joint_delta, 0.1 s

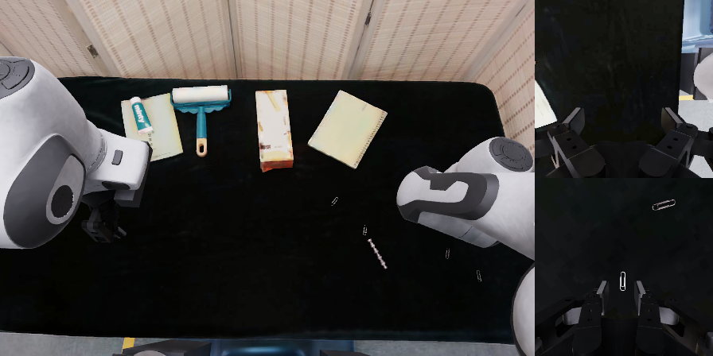R joints -10 12 -7 -148 4 160 53, 424 -379 45, 1 0 -100, -88 47 -1, 30. L joints -1 -40 1 -154 1 111 45, 317 255 289, -6 1 -100, -100 0 6, 85. Camera 152 -9 867, 38 3 -92, 7 -100 -1

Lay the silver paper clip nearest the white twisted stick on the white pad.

R499509501504504504500500
